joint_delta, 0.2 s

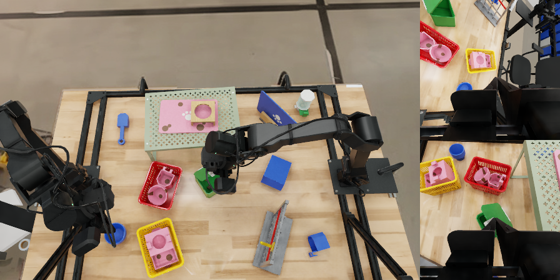R joints 0 107 86 -39 -1 -2, 3 7 142, -1 50 -87, 100 2 0, 0. L joints -51 61 65 -59 -10 -67, -189 267 247, -33 -50 -80, -86 -20 47, 0. Camera -308 7 1020, 43 0 -90, -2 -100 -2

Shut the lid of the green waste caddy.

R512492475515505517500
